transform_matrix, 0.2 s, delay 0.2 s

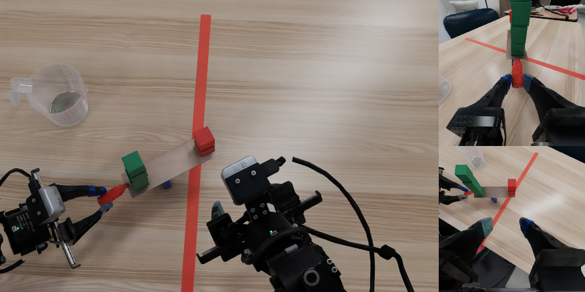R 227 -76 194, 58 36 -73, 53 -85 0, 46. L 241 129 66, 50 -82 -28, -86 -51 -3, 19. Camera 56 -65 908, 32 2 -95, 7 -100 0
right matrix: 0.620 0.530 0.579 0.227 0.385 -0.848 0.364 -0.076 0.684 -0.003 -0.730 0.194; gripper: 0.046
left matrix: 0.118 -0.857 0.502 0.241 -0.255 -0.515 -0.819 0.129 0.960 -0.031 -0.279 0.066; gripper: 0.019

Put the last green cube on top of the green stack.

right matrix: 0.610 0.526 0.593 0.222 0.379 -0.850 0.365 -0.099 0.696 0.002 -0.718 0.193; gripper: 0.050
left matrix: 0.118 -0.856 0.502 0.241 -0.256 -0.515 -0.818 0.129 0.959 -0.032 -0.280 0.066; gripper: 0.000
